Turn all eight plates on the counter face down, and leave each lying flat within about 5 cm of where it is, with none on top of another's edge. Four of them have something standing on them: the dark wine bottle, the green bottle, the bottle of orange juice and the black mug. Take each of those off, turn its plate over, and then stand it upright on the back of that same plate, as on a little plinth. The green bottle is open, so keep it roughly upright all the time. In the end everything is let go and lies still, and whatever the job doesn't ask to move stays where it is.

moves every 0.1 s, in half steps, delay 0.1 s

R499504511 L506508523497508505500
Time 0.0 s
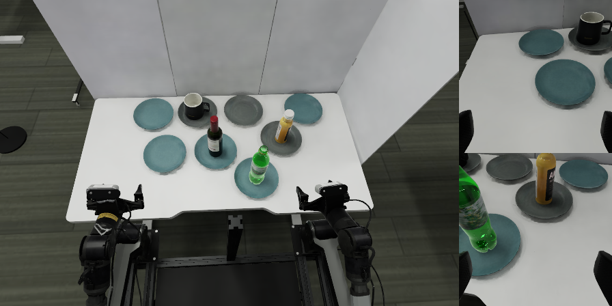C561 R571705334482551584598502520101 L421697330492549587600509504102

R499508524497500500500 L512518547492516509500
R496516549 L523532594488524517500
R495522571496500498500 L532540630487528526500
R493526587496500498500 L538544651493526523500
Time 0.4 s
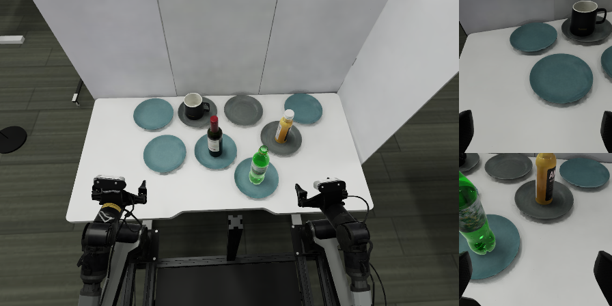C561 R570707338482552583598502520101 L424701339497555583599514494102

R491528599496500498500 L541542659498522520500
R491528601 L544542659505518509500
R491528601499500496500 L549542658507516499500
R491526599502500496494 L554544659507518487500
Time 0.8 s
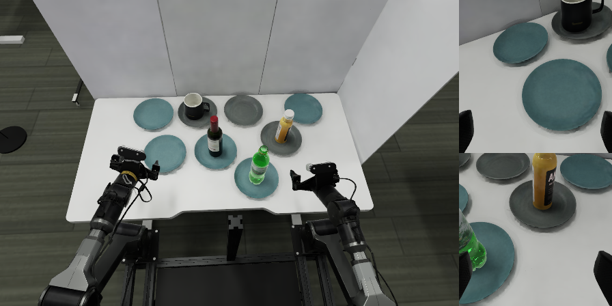C561 R569712353483556581598502519101 L429710364500559581595524482102

R491526599503502498494 L557544662507520477500
R490526597506502498495 L558540666510522467500
R490524600507502499500 L560542666507526461500
R489520606510502500500 L563540667507532461500
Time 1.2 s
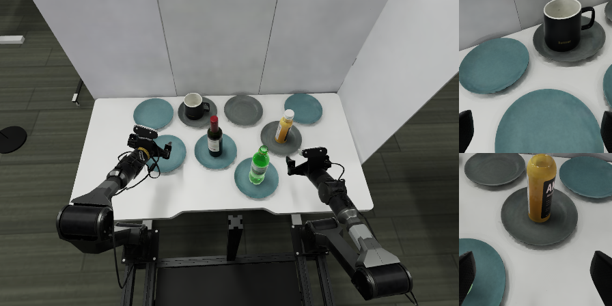C561 R568717368485557581598500518095 L437720390515558580595514473102

R488516611513502500500 L563540664507536461500
R489514608514502502500 L560540659510542471500
R488512601514500502500 L556542655515548480500
R491508581514500502500 L546534626518544491500
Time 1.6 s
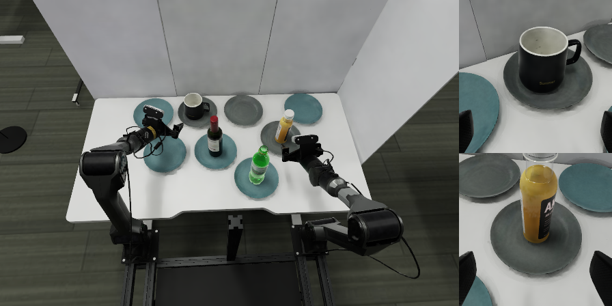C561 R566723385486555582599499517094 L446729418540551576589498454102

R494506566511500501500 L537528595519538498500
R497500541508500501500 L523514551513524500500
R500498523 L513504523507512499500
R503494513 L505498506
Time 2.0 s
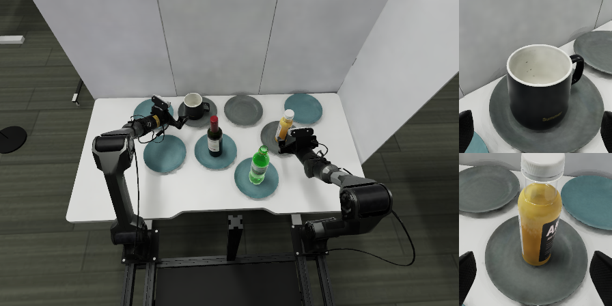C561 R564725393486552584598499517094 L451734433555544571579502439102

R503496510 L502496503
R502496509 L502496503
R502496509 L502496503
R502496506 L501496502
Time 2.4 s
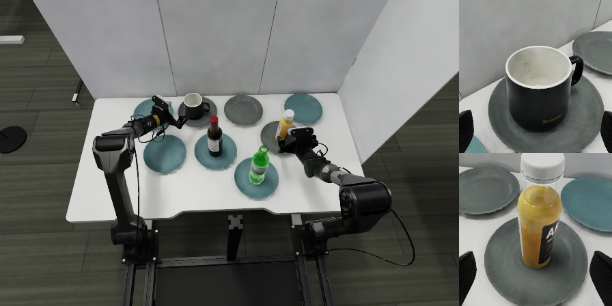C561 R564725394485551585598499518094 L452734433555543571578502438102

R501496504
hold
hold
hold
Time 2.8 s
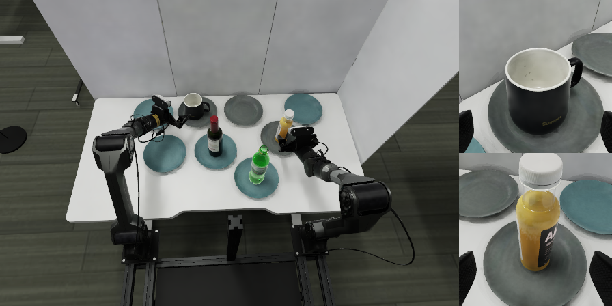C561 R565724395486551585598499517094 L452734434556543571578502438102

hold
R498518527 L522510528499502498500
R498534555500502500500 L546520555499506498500
R495544583 L561532574497508500500
R490544597 L570542575497508502500
R491532586503502500481 L557544562497506502500
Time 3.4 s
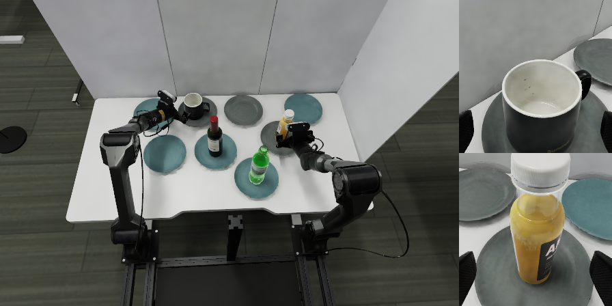C561 R564730404486551585599499517094 L458736443559541569576501435102

R495520568503502500481 L544542549
R497508538501502502470 L525532529
R499502518500502500478 L511524514
R502500506500502500472 L502514506500498503482
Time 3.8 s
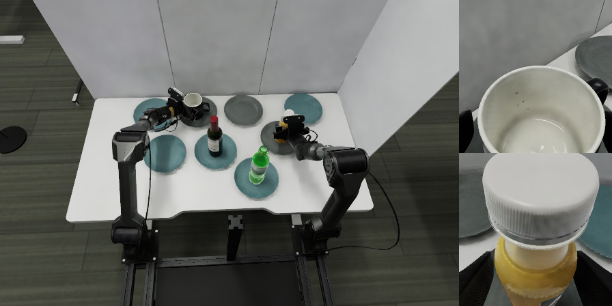C561 R562734415486550585599499517060 L465743450561542567574500432102

R501502502500500500481 L498508504500498503482
R500492500499500498484 L501502504500498503478
R500484500499500498484 L499500506500498503484
R500460497499500498484 L498492504501498504485
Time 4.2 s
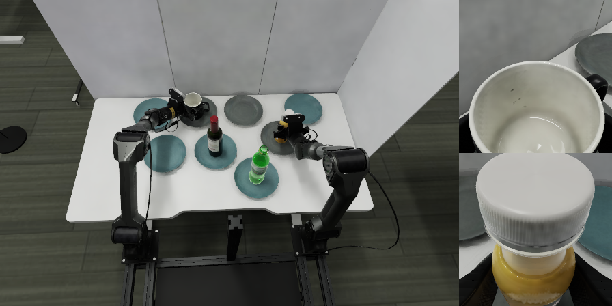C561 R563734415487550585599500516053 L466744450562542567574500432088

R501438494 L500482503500498503485
R521430491503504500490 L497458502
R542422495508510501490 L497436500
R571426493512518503490 L457426494502482503490
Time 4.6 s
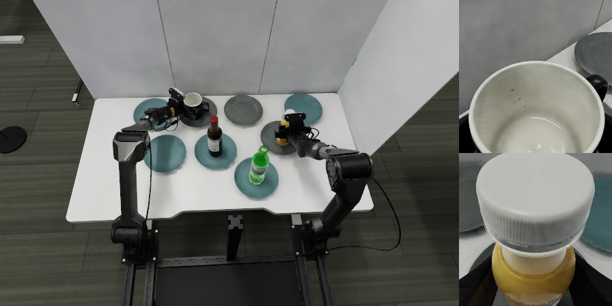C561 R564732413488556582599499515053 L465744450561544565573499432088

R588434486513522500490 L418416486506466501490
R598450479511526501490 L375418481509452498490
R601464473510526500490 L341426480512442498490
R602474471509528498490 L326442477510440500490
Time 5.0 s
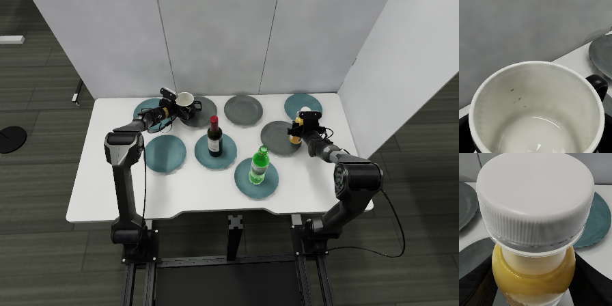C561 R579726410499555584600499502053 L453738445549547573583498445088

R602478471509528498490 L326456474510442500490
R600478472512528498490 L331464470510444500490
R604476474513530497490 L334468468510444500490
R604474474515530496490 L336468467511444501490
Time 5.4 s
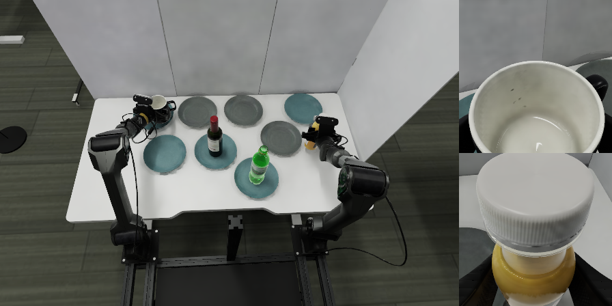C561 R595728404512557581599499486053 L425737439523548585597499475088

R603474475515530496490 L336468464511442501490
R603474475515530496490 L338470463511442501490
R603476475513530494490 L337472461510442503490
R594478477512526496490 L339474461511442504490
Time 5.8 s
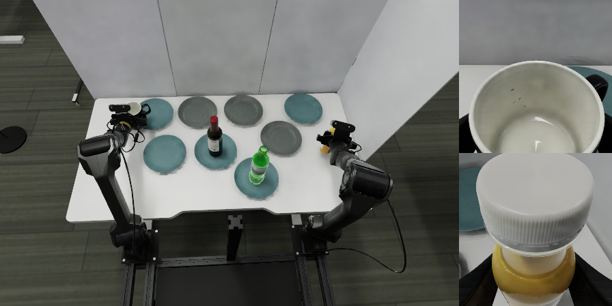C561 R612729399526556579595499469053 L398740432494548587600500507088

R584484480509522495490 L344474460511444504490
R563484486509518495490 L371476467511454504490
R548480493511512494490 L398478474510462503490
R530474502511508494490 L443476489508478504490
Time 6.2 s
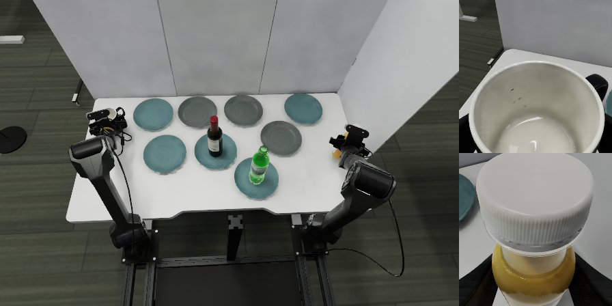C561 R624731394536556575590499457053 L375741425468548582593500536088

R518472506511504494490 L473470501509490505490
R510472510511502494490 L490464510511498507490
R509470511511500494490 L494462512511500507490
R509470511511500494490 L496462514509500505490
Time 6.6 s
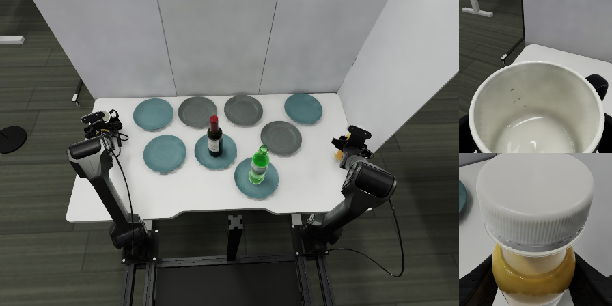C561 R626731393538556574589499455053 L370742423463548579591500542088

R509468511511500494490 L496462514511500504490
R506472511511500494490 L497464512511500504490
R503476508509500495490 L497470510508500504490
R502482506505500496490 L498474507507500505490
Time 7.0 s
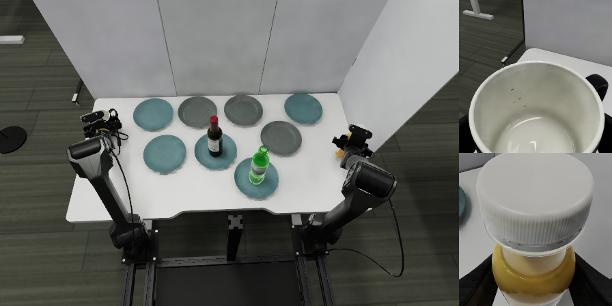C561 R627730394539553575589499455053 L370740423462547580591501543088

R501488502 L499482506
R500494500 L501492502
hold
hold
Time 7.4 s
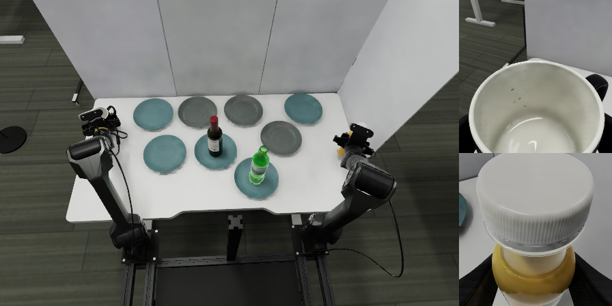C561 R628728395539551577589499455053 L369738424461544581590501543088

hold
hold
hold
R499520498 L500520500
R500538500 L500538500499502498490
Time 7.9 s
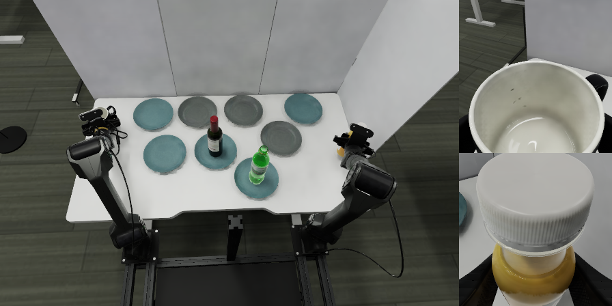C561 R628728395539551576589499455053 L369737424461544581590501543088

R500546500 L500546500
R498552497 L502554499
R496546495 L504548499
R498536497 L504538499
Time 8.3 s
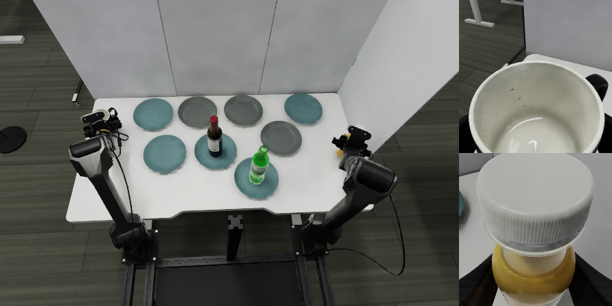C561 R628732395540551577589499455053 L369742425461543581591501543088

R498526497500500503509 L504528499499500498509
R496520495 L503522498
R495518494500500503519 L503518498499502498514
R495516494498500501519 L503516495498500497513
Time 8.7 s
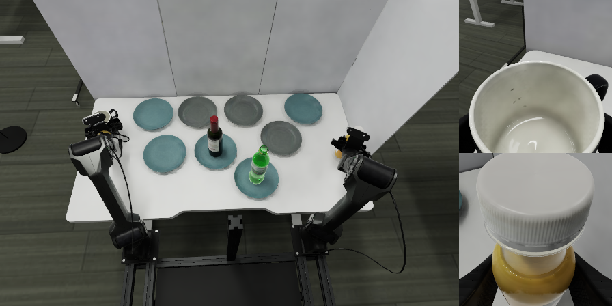C561 R628734396540550577589499455057 L369744425461542582591501542091

R487518477497500502531 L511520479495500497508
R476524460492500506521 L519530462491500495500
R461518431491500507510 L531522432488502494500
R449512410488500507500 L542510411489500493500
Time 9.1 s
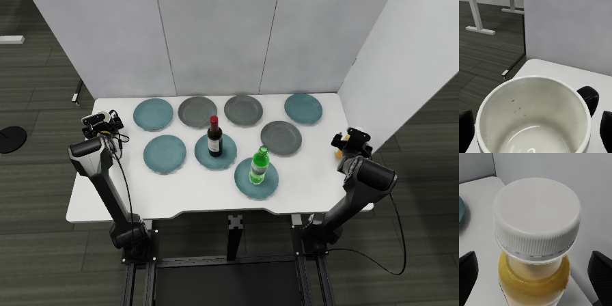C561 R627731394541546579589498454091 L370741423460539583590501543101

R419504398486492508500 L565512398494494469500
R394502395486486511500 L583518396498488446500
R370504397484476512500 L602528394500482426485
R357506399485468510500 L615534394498480417485
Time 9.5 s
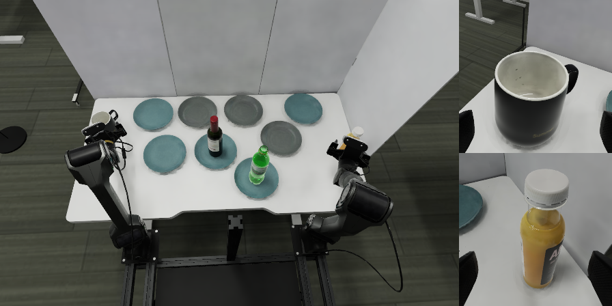C561 R616723381538544581591499458091 L379737409463542583587485547097

R350512404485458507500 L621540392496480414477
R347518407485452504500 L622546390490478413484
R345524411485442504506 L624548389487480416477
R344530412486434501506 L624546389484482418485
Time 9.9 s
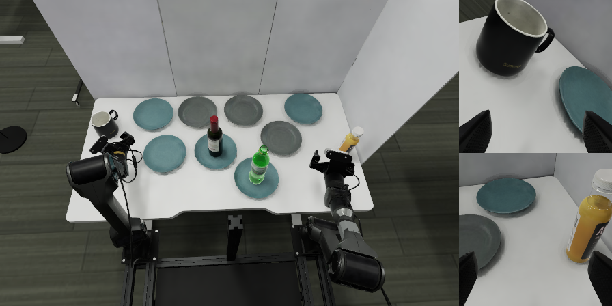C561 R592716368517542589598500481093 L398736394475551582566447553068

R342534416484424500506 L623546388481484421478
R343534420485418497500 L623546388479484422485
R346532431481416495500 L618546388476488427492
R350528443481418492500 L611544392473490434500
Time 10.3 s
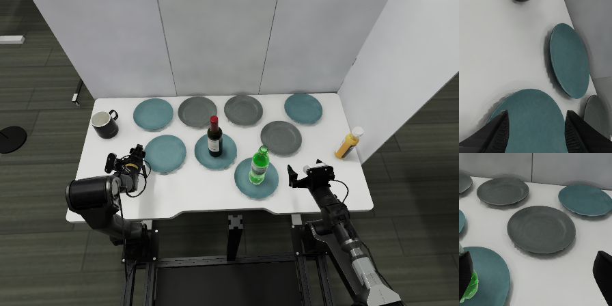C561 R565714356476539589597499526100 L417737380492559581533425558044

R377524464481436489500 L588544408475494449500
R403526480481454489500 L566542422475498461500
R445528492485476491500 L535538444477498477500
R475528494488488492500 L513536459480498491500
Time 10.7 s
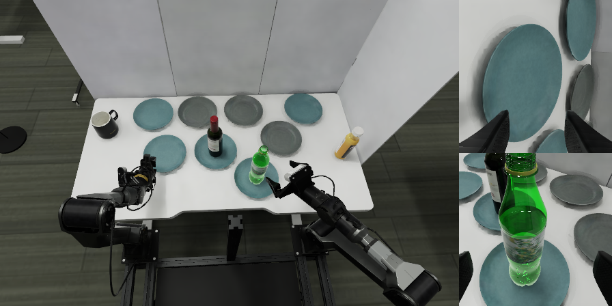C561 R545713351448543573581499558100 L431738370507562578509421561043

R493530495489496493500 L504536466482500499500
R499532496488498492500 L499536470481502502500
R501532494488500492500 L498536471481502502500
R501532494488500492500 L498536471481500502500
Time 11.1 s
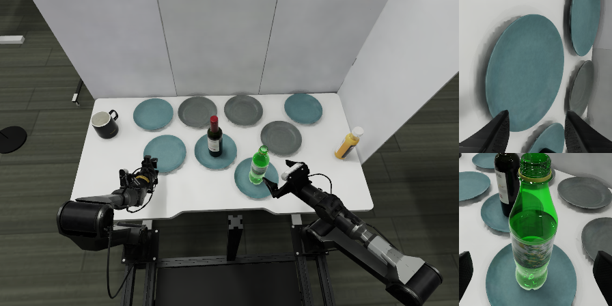C561 R543713351446544572580499560100 L433738368509562578506422562043

R502528496491500495500 L499532476484500502500
R503522495493500495500 L498522484490500503500
R503516495495500497500 L498514491494500502500
R505514496 L499508496
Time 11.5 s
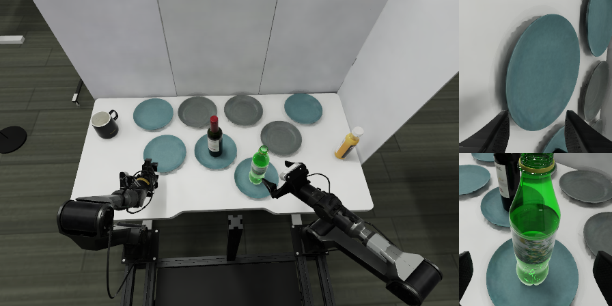C561 R543715351447547570580499561100 L433741365509567574507426567043

R503510498 L500504497
R502506499
hold
hold
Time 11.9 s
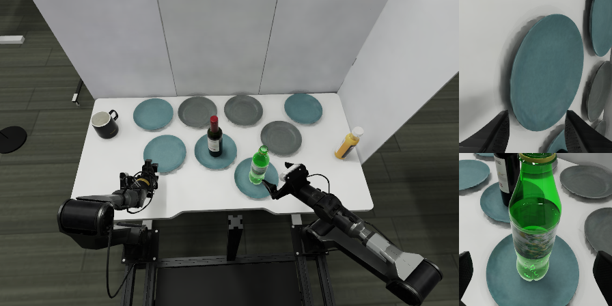C561 R543716350447548570579500561100 L433742365509568573507427568043

hold
hold
hold
hold
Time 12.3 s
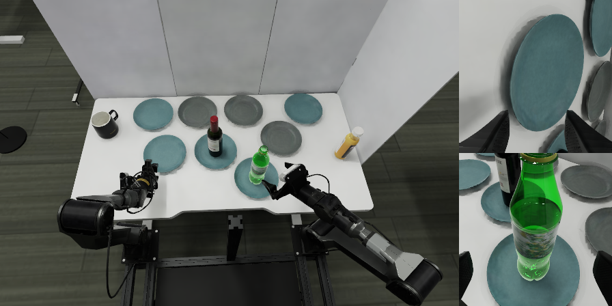C561 R543716350447548569579500561100 L433742365508568573507427568043

R486518521 L502516509
R471536544 L502534516
R454540567 L504548525
R443532583509500505500 L505554532507502499500
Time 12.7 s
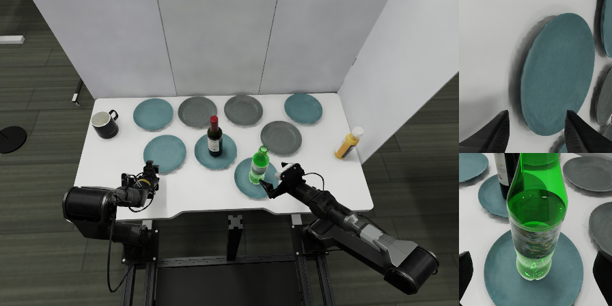C561 R540722353448552568579500561100 L433747365508570571508429570043

R447516575511500507483 L505544539510502500500
R452498566511500507483 L505532542510500500500
R469484545509500505471 L506514549510500500500
R481480528509500505479 L507504553509500498500
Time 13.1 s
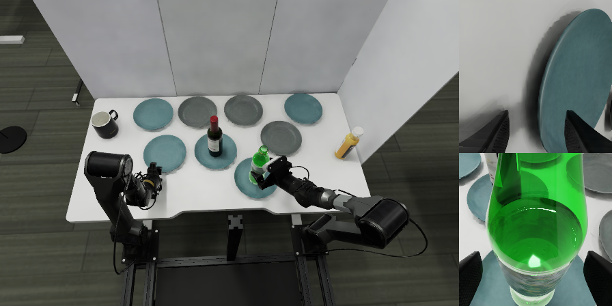C561 R533729363448552568579499561078 L433756369508570571508429570043

R488482514507500505471 L506498549506500498500
R492484512507500505481 L504500540
R492474512505500503485 L503500526
R492466509505500503485 L502502516
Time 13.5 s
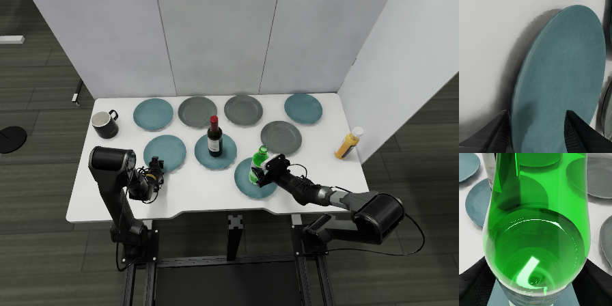C561 R532728365448552568579499561060 L434756376509567573508426567043

R493444508505500503485 L501498507500500500477
R495422507507500505490 L501496504500500500477
R518410514509508505490 L500492503500500500469
R540402525515516509490 L501486504502500499479
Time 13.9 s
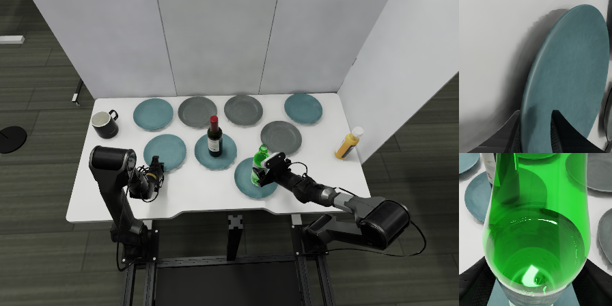C561 R534727364451557566580499560060 L434757376508569572508428568014

R573410531516530510490 L499446506520502497493
R594420535516538510490 L498414501533502497500
R610434536516544508490 L500360503551512510500
R614446535518546506490 L501324507563520524500
